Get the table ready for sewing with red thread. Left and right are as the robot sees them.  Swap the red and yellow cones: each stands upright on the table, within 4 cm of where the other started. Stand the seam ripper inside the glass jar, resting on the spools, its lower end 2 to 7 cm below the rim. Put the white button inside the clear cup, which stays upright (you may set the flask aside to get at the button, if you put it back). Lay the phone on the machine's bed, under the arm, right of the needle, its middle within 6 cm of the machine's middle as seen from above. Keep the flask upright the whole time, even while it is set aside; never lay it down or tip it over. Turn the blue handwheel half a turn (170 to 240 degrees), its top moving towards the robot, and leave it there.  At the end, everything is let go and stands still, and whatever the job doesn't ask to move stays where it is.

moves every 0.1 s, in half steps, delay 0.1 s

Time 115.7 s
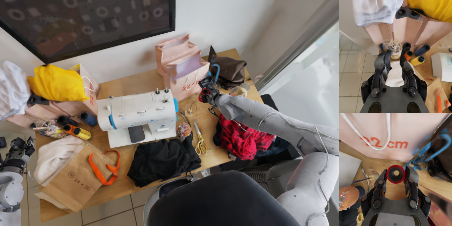C572 R545720352464570562585497552046e624645267 L345686283476549584596499529021e393638160

R480542511497510503490
R484532510499508502490e477532508
R487524509499508502490e480528504
R492518506498506501490
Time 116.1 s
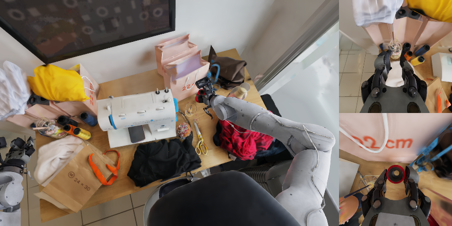C572 R542727354467570563588500547046e619649269 L345686283476549584596499529021e393638160

R495514503
R496512505
R497514503
R496514501
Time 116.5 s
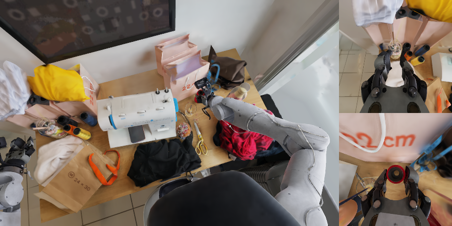C572 R542730355468571563589500545046e617652270 L345686283476549584596499529021e393638160

R496514501
R496514501
R496510501
R496504499499500502530
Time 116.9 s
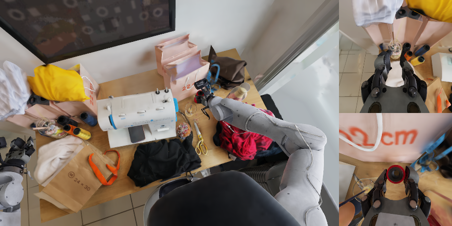C572 R541733355468571563589500545046e616653270 L345686283476549584596499529021e393638160

R496500499501500502530
R498500499502500501527
R498500499500500500509
hold
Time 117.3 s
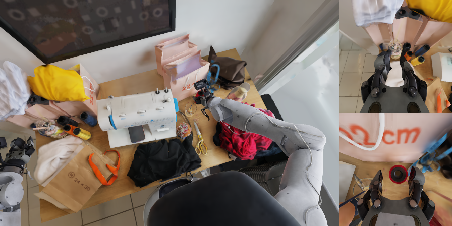C572 R541733355467570563589501545075e616653270 L345686283476549584596499529021e393638160

hold
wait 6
R507486490
R513474477
R528448462
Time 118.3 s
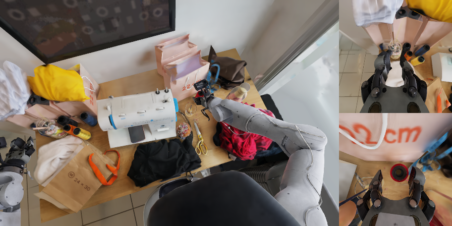C572 R541731353467571563589501545075e619651268 L345686283476549584596499529021e393638160

R535430452
R531420459
R526422470
R515438484
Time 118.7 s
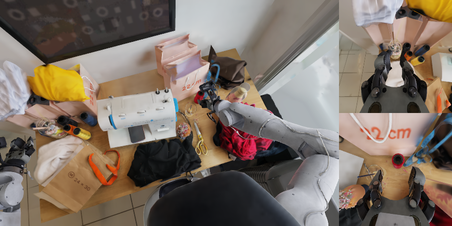C572 R546717344467571562589501545075e627645263 L345686283476549584596499529021e393638160

R511452491
R507476496
R506490502
R504498501
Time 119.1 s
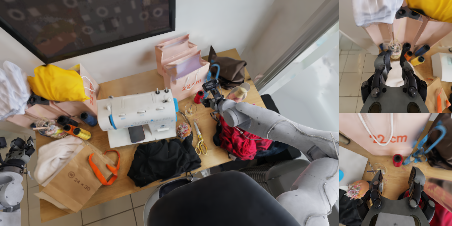C572 R547712343467570563589501545075e630642261 L345686283476549584596499529021e393638160

hold
hold
hold
hold
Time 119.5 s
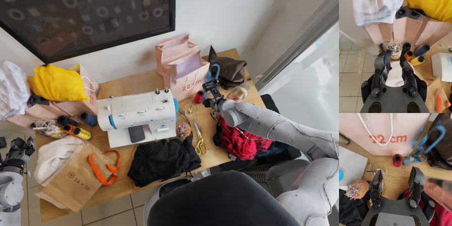C572 R547712343467570563589501545075e630642261 L345686283476549584596499529021e393638160

hold
hold
hold
hold
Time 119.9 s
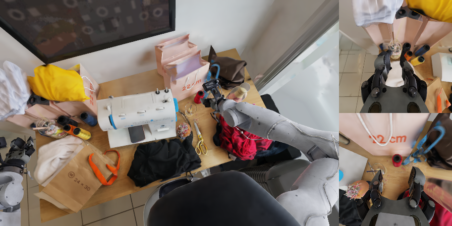C572 R548711343467570563589501545075e630642261 L345686283476549584596499529021e393638160

hold
hold
hold
hold
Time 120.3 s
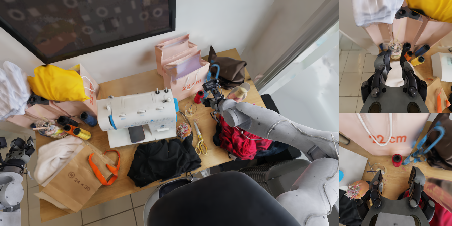C572 R548711343467570563589501545075e630642261 L345686283476549584596499529021e393638160

done
